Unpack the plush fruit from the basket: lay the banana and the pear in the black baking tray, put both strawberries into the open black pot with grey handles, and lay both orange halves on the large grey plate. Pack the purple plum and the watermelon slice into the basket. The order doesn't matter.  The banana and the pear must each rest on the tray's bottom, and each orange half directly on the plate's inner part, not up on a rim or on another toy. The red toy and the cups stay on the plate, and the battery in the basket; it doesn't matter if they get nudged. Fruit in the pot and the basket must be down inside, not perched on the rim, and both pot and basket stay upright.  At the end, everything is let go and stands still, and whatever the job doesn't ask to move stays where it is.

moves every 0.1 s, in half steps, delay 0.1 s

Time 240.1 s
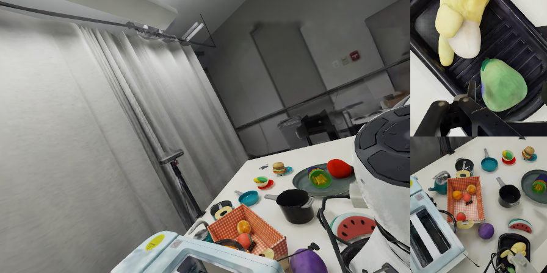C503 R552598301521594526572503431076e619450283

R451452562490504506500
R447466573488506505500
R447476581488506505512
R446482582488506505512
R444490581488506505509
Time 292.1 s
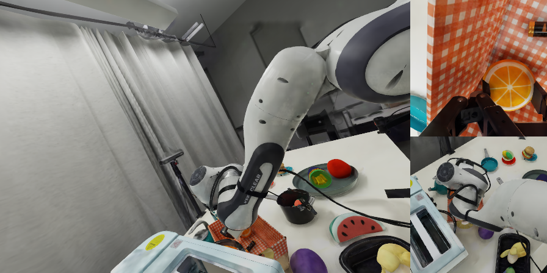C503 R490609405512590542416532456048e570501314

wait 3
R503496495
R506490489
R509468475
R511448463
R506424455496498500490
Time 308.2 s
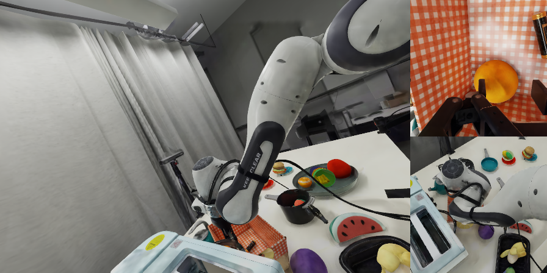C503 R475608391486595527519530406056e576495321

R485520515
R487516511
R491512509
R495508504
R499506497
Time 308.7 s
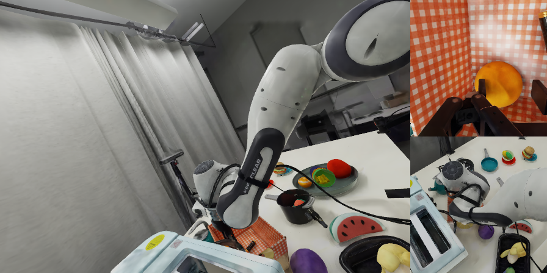C503 R474610392485595527519530406056e576498321

R505506491
R506506489
R510506485
R513504480
R515502476
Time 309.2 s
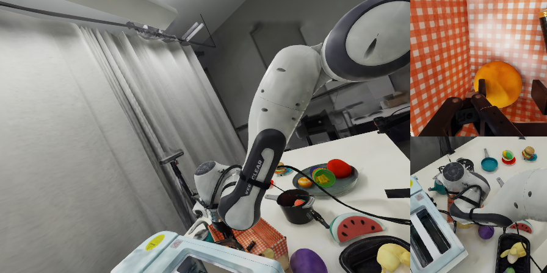C503 R474611392484595528520530407056e576497321

R518500476
R520498476
R518496480
R516498484
R515498485
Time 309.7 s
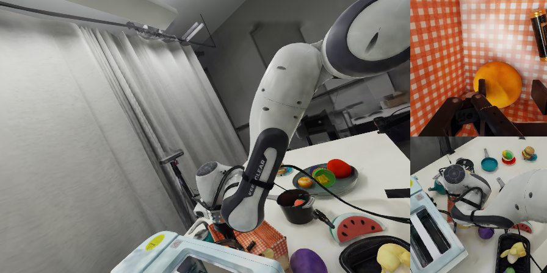C503 R474611390484595527520530407056e576496321

R513498489
R513498489
R511498492
R510498494
R505498498
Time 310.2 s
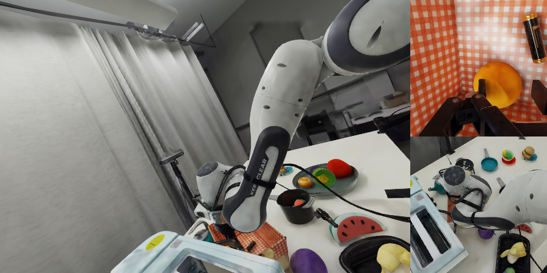C503 R476611388485595528520530407056e576495320

hold
hold
hold
hold
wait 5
R501498503489502503521
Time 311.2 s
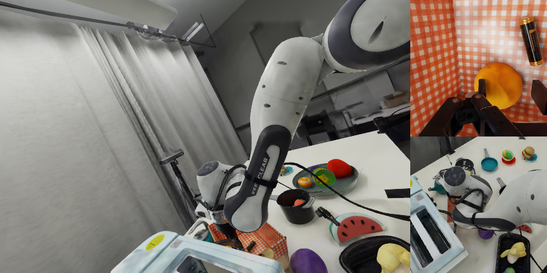C503 R476610388485595528520531407056e577494320

R504496505478506506521
R500496509464508508518
R495494513454510509508
R487498516452508508500
R478506515454506509500
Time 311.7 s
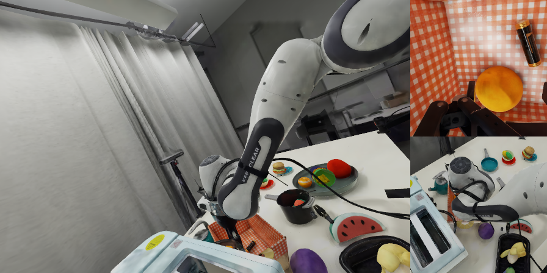C503 R478609390483598513512515402078e580495325

R475518509467502507500
R474528502478500506500
R475532496486498504500
R477532492490496501500
R481524494492496502500
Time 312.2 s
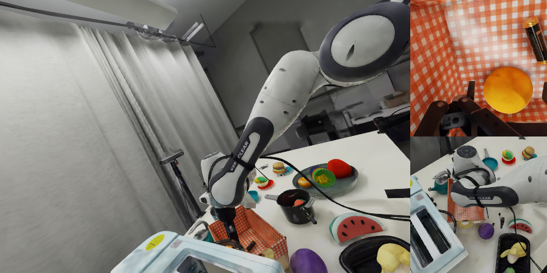C503 R476612391480598502509504400078e581501331

R486514497493496501500
R488508498493496501500
R489504499493496501500
R490504497493496501500
R491504495493494501500
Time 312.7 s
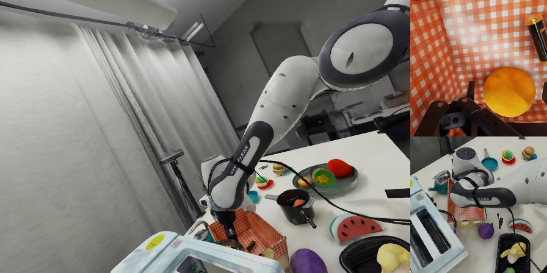C503 R475613391480598502509504400078e580503331

R493506496495496502500
R494504499
R497504501
hold
hold
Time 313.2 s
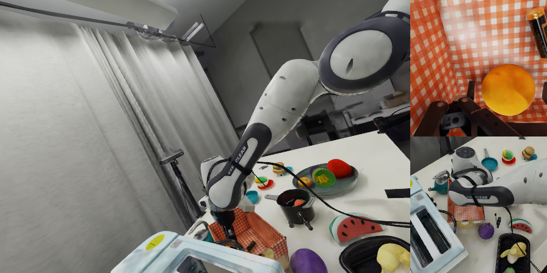C503 R474614391480598499511501401078e580505331

hold
R503498499
R503498499
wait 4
R503498499501500498460
R503498499501500498460
R503498499501500498460
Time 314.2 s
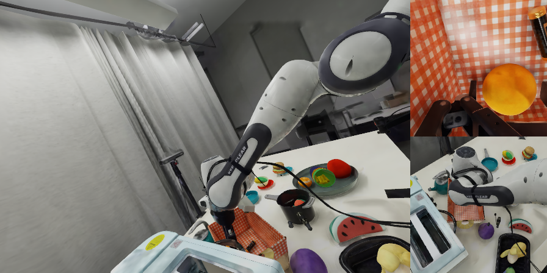C503 R474614391479598499511501401069e580505332

R503498499501500498460
R503498499501500498460
R503500499501500498460
R504500500501500498460
R502500501500500500460
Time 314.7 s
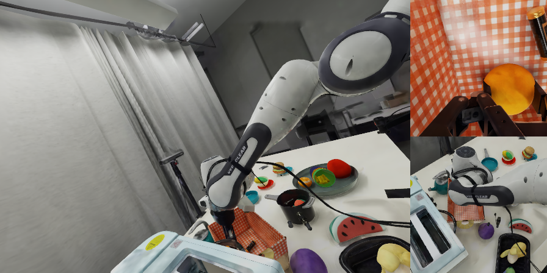C503 R474614391480598498511501401047e580505332

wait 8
R508494498
R515486492
R524462490
R529440488
R531418489502498501490
R531404489502494501490
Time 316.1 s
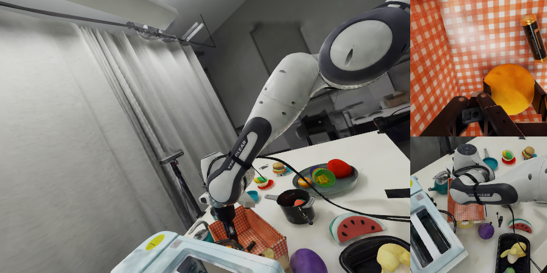C503 R476609391480598499511501401047e582500331

R540402490500488500490
R549406490499482497490
R563416493499478497490
R571426495499476497490
R577438496498476499490
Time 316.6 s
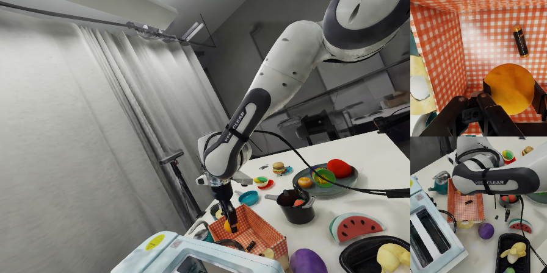C503 R483592392481598499519503402047e589488329

R577448496496478498490
R581456498496478498490
R582458496498476499490
R585462498498476499490
R588464498497476501490
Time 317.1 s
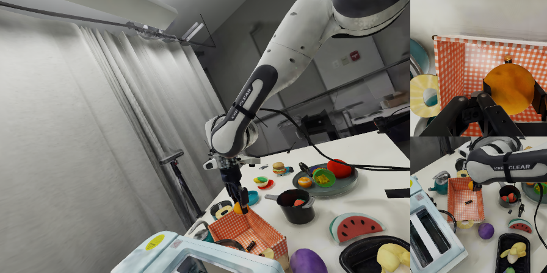C503 R498584395484599497533502406047e598478328

R591468499497476501490
R591470499499474502490
R593474500500474500490
R591476499500476500490
R589478500499476502490
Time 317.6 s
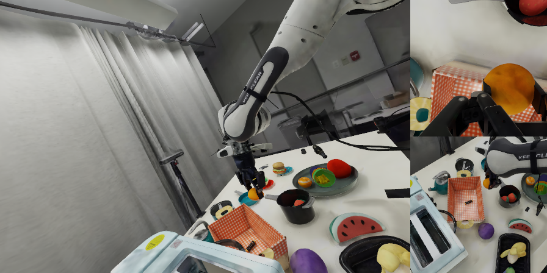C503 R516580398487599495547502412047e607470326

R588478502499476502490
R589482503499476502490
R588484505499476502490
R587486504499476502490
R585488503499476502490
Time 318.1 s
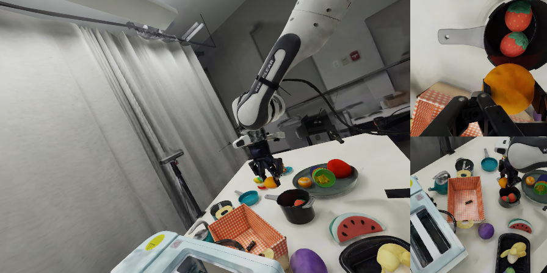C503 R535578401490599493560501420047e614464323

R584490505501476503490
R584490505501476503490
R583494506501476503490
R584494509501476503490
R584498509502476501490
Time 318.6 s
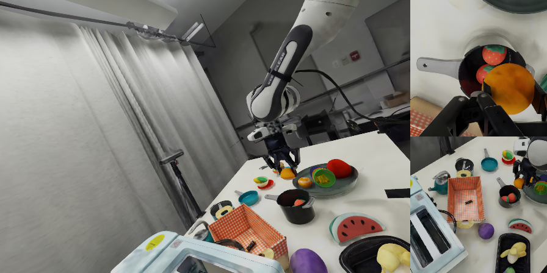C503 R555579403493599492572499431047e621460320

R583500511504476502490
R582504513504476502490
R581508514504476502490
R581514519505476503490
R580520521505476503490
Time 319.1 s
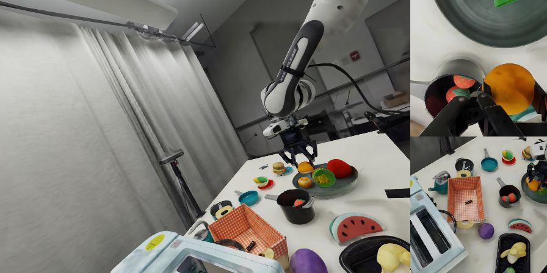C503 R572581404496599490581497441047e625458318

R574530522507476504490
R572538523508476502490
R555554521508474502490
R541568520509474500490
R518584521508482502490
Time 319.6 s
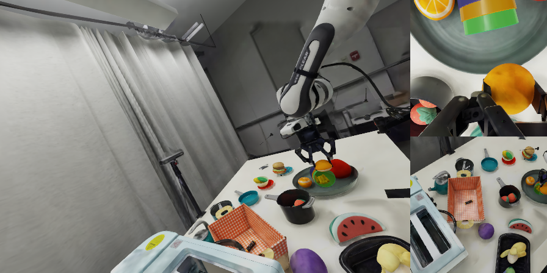C503 R588588405498599489588497453047e628458319

R501592523508488502490
R489572524505494503490
R486566526505496503490
R485556528505496503490
R486550531508496502490
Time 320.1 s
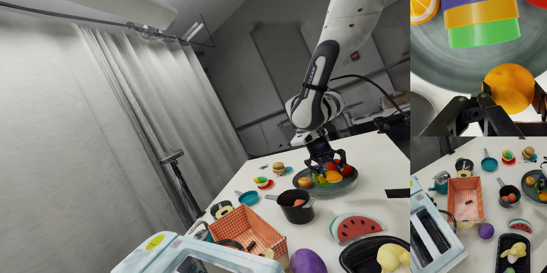C503 R591601404499599489591496458047e628462326

R485546533508498502490
R485540533507498504490
R483534532505500503490
R482528533506498501490
R481526535506498501490
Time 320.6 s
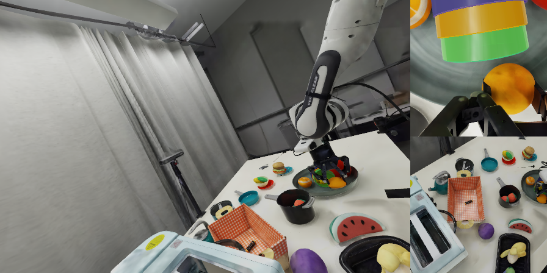C503 R591609404499599490591497458047e628465330

R481524535508498502490
R481526535508500502490
R482522533506500501490
R483518532506500501490
R481512531505500503490
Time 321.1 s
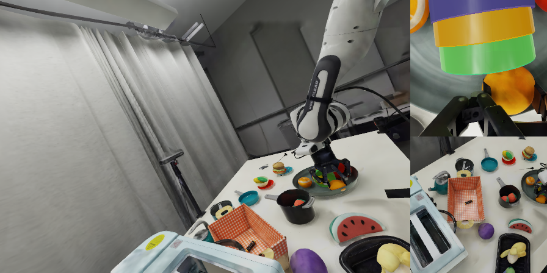C503 R592612405499599490591497459047e628467332

R482510529505500503490
R482508529506500501490
R482508529506500501490
R484508525
R489506517
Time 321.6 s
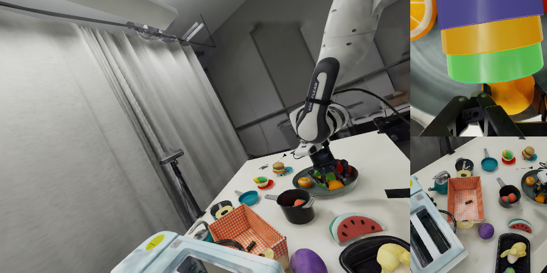C503 R590612407498600491591498459047e627468333

R493504510
R498500504
hold
R501496498
R502496496
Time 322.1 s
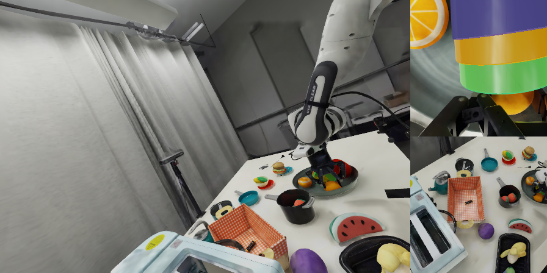C503 R589614409498600492591499459047e627469334

R502498496
R502498496
R502498496
R502498496
R502498496
R502498496
R502498496500500500519
R502498496500500500519
R502498496500500500519
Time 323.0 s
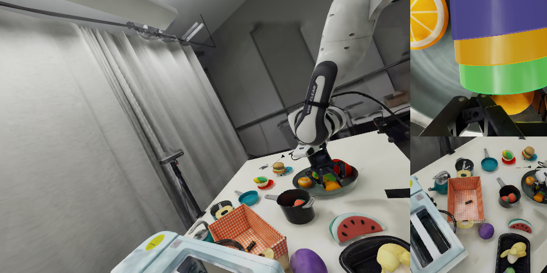C503 R589614409498600493591499459050e627469334

R502498496500500500512
R502498496
R502496496
R501496498
hold
